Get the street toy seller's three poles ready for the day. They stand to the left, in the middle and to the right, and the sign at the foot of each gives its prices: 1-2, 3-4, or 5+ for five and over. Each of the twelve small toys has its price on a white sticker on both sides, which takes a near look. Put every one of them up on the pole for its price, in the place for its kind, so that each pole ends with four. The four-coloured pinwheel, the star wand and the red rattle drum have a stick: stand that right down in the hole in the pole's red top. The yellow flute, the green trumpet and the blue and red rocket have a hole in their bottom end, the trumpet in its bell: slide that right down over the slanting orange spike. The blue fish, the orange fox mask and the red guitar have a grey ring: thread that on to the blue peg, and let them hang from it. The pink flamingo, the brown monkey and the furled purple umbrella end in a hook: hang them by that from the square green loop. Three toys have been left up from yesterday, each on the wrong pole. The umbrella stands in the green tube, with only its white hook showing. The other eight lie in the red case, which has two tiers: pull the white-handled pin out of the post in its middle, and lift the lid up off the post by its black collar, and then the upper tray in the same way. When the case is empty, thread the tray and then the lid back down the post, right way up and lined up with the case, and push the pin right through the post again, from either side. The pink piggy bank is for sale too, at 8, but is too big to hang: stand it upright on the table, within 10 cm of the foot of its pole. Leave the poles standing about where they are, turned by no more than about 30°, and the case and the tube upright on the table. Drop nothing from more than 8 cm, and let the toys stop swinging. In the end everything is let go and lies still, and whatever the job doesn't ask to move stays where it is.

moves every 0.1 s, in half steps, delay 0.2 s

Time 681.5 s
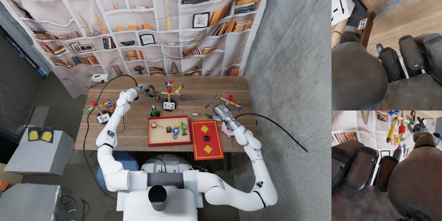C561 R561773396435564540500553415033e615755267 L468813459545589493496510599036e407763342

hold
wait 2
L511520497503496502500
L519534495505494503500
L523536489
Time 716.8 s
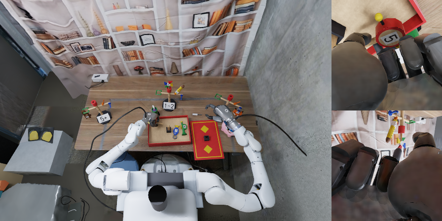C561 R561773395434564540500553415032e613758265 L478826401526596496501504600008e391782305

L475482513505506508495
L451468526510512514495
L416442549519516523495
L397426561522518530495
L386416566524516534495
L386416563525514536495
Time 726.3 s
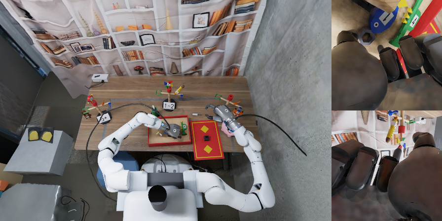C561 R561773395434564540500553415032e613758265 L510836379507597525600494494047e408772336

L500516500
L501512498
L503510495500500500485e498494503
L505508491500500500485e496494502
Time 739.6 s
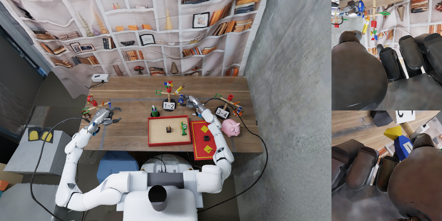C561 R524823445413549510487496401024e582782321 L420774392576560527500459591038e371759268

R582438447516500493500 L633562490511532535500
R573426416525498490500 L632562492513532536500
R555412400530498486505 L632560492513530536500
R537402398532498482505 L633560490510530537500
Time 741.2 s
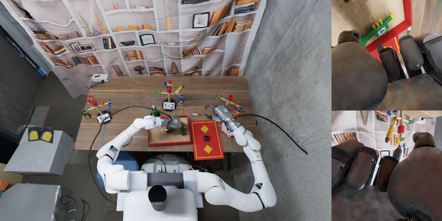C561 R560773396434564539500552415032e614756266 L517822388505598521591487540042e406779327

L513516501502504508500
L502508501
L495506504
L496504502
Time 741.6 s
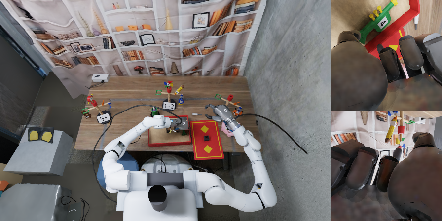C561 R560773396434564539500552415032e614756266 L525826387499597522594493534042e415778334

L496504502
L496504502
L496504502
hold
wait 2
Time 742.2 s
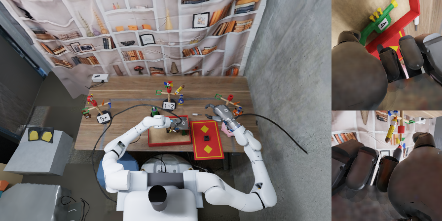C561 R561773396434564539500552415032e614756266 L525826387498597523594494534042e415778334

L498524503
L499542506
L497538501
L499532497
L503530499
L503532499
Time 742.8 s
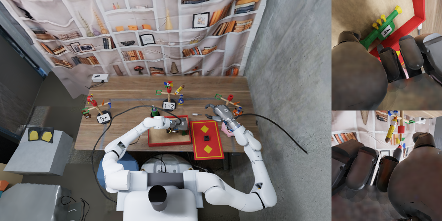C561 R561773396434564539500552415032e614756266 L524832389498597523594494534042e416779333

L502520497
L504514498
L503514499
L501518498
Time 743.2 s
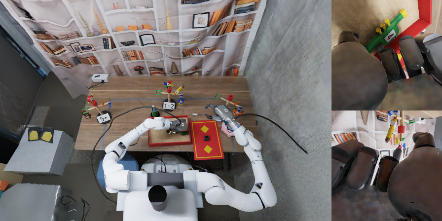C561 R561773396434564539500552415032e614756266 L524837390498597523594494534042e416780333

L505514496499502502489
L509510494499502502489
L510506495499500502481
L513500498500500500487
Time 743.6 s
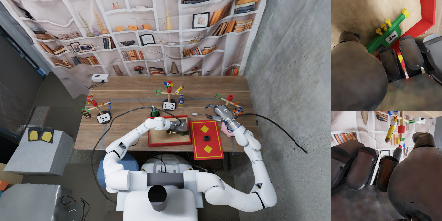C561 R561773396434564539500552415032e614756266 L524839389498597523594494533037e417780333

L510500499500500500476
L504500500500500500482
L503498499501500498489
L502498501501500498489
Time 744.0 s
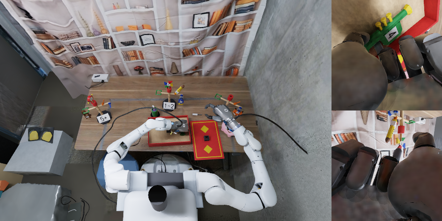C561 R561773396434564539500552415032e614756266 L526840389498597523594495533014e418780333

L503500499498500499489
L500500500
hold
hold
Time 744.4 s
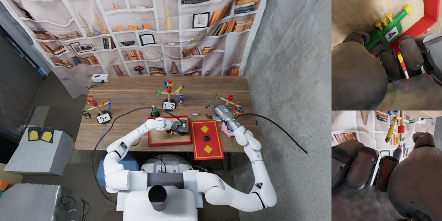C561 R561773396434564539500552415032e614756266 L526840389498597523594494533014e418780333

hold
L501484498
L501468498
L502438504
L500418507
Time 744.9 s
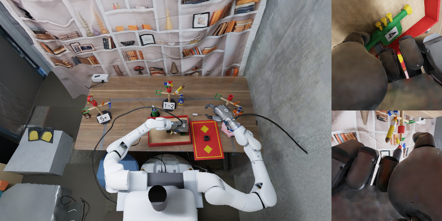C561 R561773396434564539500552415032e614756266 L526839388498598522594495533014e418780333

L499430509
L499452506
L496480502
L498492503
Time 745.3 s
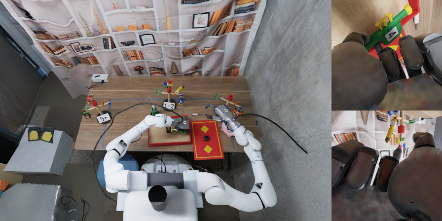C561 R561773396434564539500552415032e614756266 L527826389498598522594494533014e418777335

L496498502
L496498502
hold
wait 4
R485502524496502502500 L480500487513498506490
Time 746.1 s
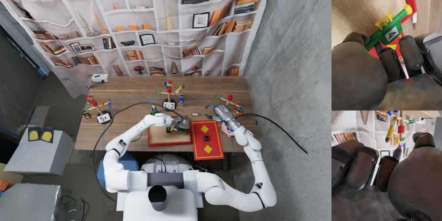C561 R561773396434564539500552415032e615756267 L526824389498598522594494533014e417777335

R471504550493502503500 L460500473524498510490
R435508568483498504500 L436494456540500515490
R409514575475496506500 L418484450551502520490
R384514555467490503500e504482596 L418468454553504521490
R373514530462486500500e495504588 L424458463553506521490
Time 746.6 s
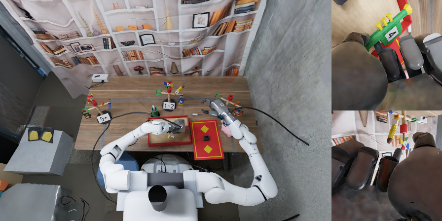C561 R553772407432565535498546411032e616753277 L515823386488589544594496533014e408779328

R362496507462482497500 L431444486554508519490
R360484494464478494500 L436440493554510519490
R364480480461478488500e469532603 L447430510554514519490
R367476472456478484500e456532621 L455426517553516521490
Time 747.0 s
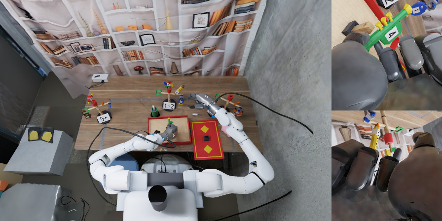C561 R529773413431571511506520402032e616751296 L498813383478562575596498529014e393778316

R387466470463482484500 L466416536553516521490
R412466474467484485500 L474414545553516521490
R445482483475490487500 L486420550546516517490
R466488493485494491500 L492432547539516512490
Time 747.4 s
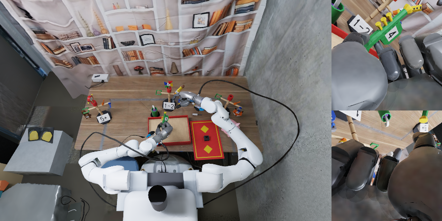C561 R507769407439577480520490402032e609754316 L489796390480524595598503520014e383770312

R487498499493498496500 L499452537528512508490
R493500500 L498476527516506508490
R498504499 L500492512505504503490
R498504499 L500498504
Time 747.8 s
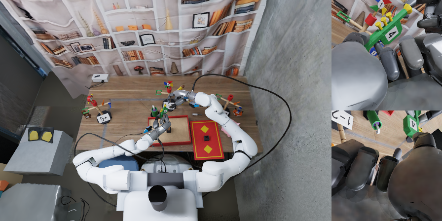C561 R501766406444577470523480405032e604752326 L488783399488498599599507512014e379764311

hold
hold
hold
hold
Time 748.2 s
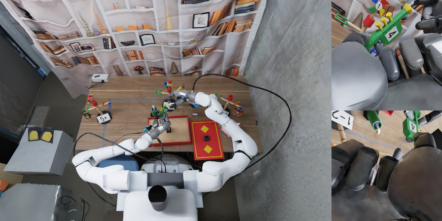C561 R501766406444577470523480405032e604752327 L488782399490496599599508511014e378763312

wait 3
R487518494499502497500
R477532491
R478530486
R484524488
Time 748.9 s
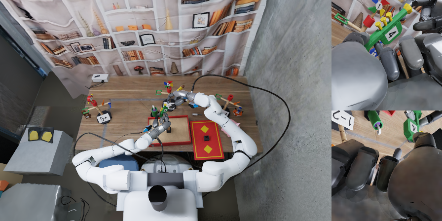C561 R499768406444578471521480404032e604753327 L488782400490496599599508511014e378763312

R486520492
R485520491
R490518494
R495510497
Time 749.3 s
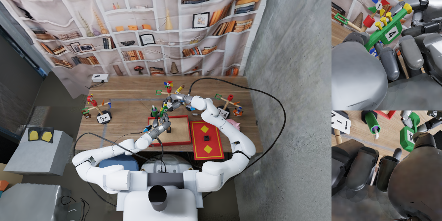C561 R496773403444578470522479405032e603755326 L488782400490496599599508511014e378763312

R495508497
R493508496
R491512495
R495508497
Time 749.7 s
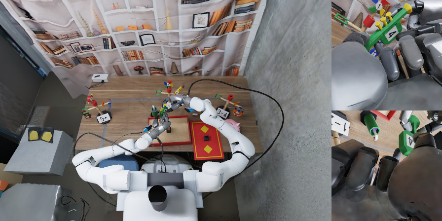C561 R494775403444578470522479405032e602756326 L488782400490496599599508511014e378763312

R496502500500502500483
R494498501500502500483
R494498501500500500477
R499498502500500500485
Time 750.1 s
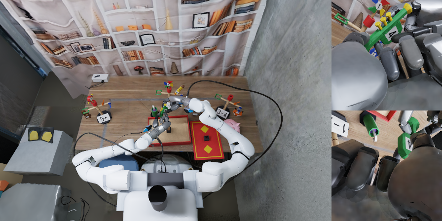C561 R493777402444578471521479405021e602757326 L488782400490496599599508511014e378763312

R502498501501500498493
R502498501501500498493
R502498501500500500493
hold
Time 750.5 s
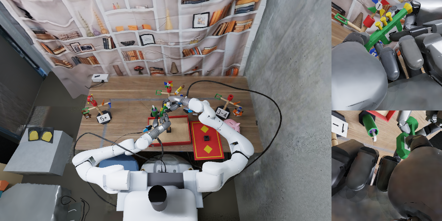C561 R493776402444578470521479405011e601757327 L488782400490496599599508511014e378763312

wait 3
L496496500500500500538
L494492499500500500538
L494492499502498501527
L498494499502500501505
L504498479
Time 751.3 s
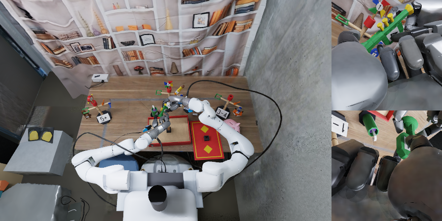C561 R493776402444578471521479405011e601757327 L487782400489496599599508511044e378762311

L506500459
L509506440
L510510434
L509508447
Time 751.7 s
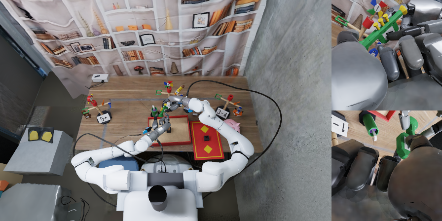C561 R493776402444578471521479405011e601757327 L487781395489495599599508511046e377763310

L507506462
L502504482
L501504491
L499502497
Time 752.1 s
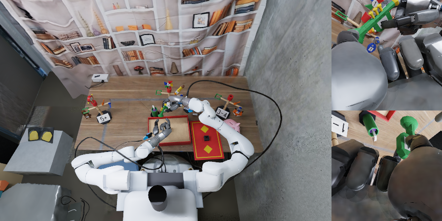C561 R493776402444578471521479405011e602757327 L488781387489495599599508511046e377764308

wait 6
R528490512500506500493 L496498500491498495500
R555480525500514500493 L491496499482496491500
R595462544501524498493 L487480506474492484500
R617452551502530501493 L483470508468488480500
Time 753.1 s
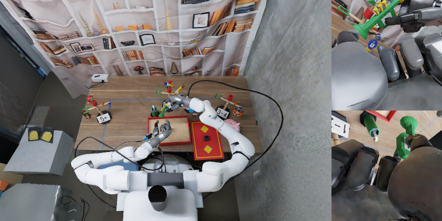C561 R496776403444577471519478404011e603755325 L488783385489502599599507511046e377763308

R632452553502536501493 L479462515467484477500
R636456551502536501493 L477458519465484476500
R636462546502536501493 L472460523462480474500
R640466544502536501493 L469456528461476471500
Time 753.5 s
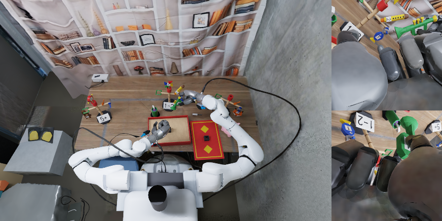C561 R518768412439577483499478403011e610749317 L486782384484531594598498518046e376758312

R642474536500536500493 L468456529461472469500
R644476533500538500493 L463458529460470466500
R646484526500538500493e509510459 L461460530461470464500
R648488523502538501493e503526464 L459462531463468465500e491490485
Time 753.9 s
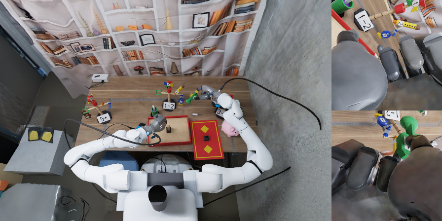C561 R546763420436577498475477406011e615743307 L481777385480563575592486536046e373750314

R644496514501538503493 L457462532465466462495e493502477
R648498511502538501493 L457466528464466459495
R649508505500538500493 L447468529470464458500
R650514501499538502493e498530473 L443470528472464457500
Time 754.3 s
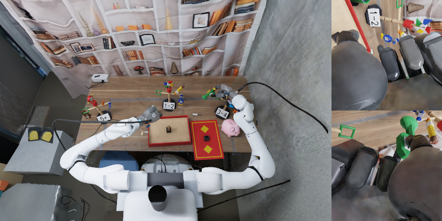C561 R574762424438577514452477415011e617746299 L474771389487586549577478559046e371747310

R647520494499536502493e494536475 L433478525473464455500e498544435
R640526490501536503493 L429480524477466453500e513592437
R642532484501536503493 L420486519480466445494
R642538479499536502493 L411490518484468446494
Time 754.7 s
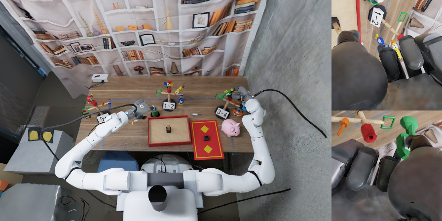C561 R603766424443577529433477430011e616750294 L463766393506596529553472580044e369749298

R626536479499532502493 L401500512487472441500
R606534481500528500493 L394504508491474438500
R571524485500518500493 L379516503494478437500
R548518487500512500493 L372522498498482438500
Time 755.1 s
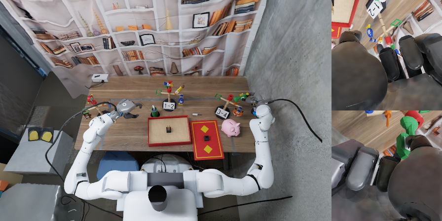C561 R628773421451577541419476447011e616754290 L448765394539589523525466591038e375768283

R525506494502506501493 L377530497501488444500
R511502497 L389532493502494452500
L420524496502496466500
L442518502502496478500
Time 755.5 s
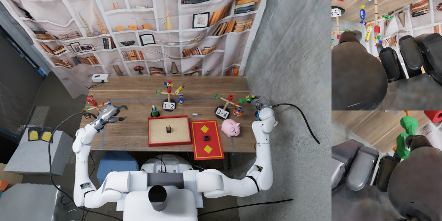C561 R636776419454577544415476453011e615756288 L427769393569567526504461592038e384779271

L473504502503498488500
L486502503
hold
L499496502
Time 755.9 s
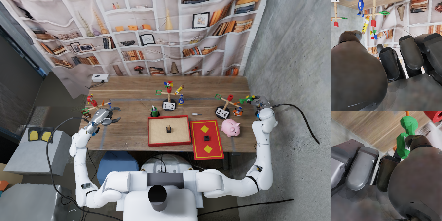C561 R636776419454577545415476453011e615756288 L417772392577558527497460592038e386781271

L499496502
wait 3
R497506501
R496512502
R494512501
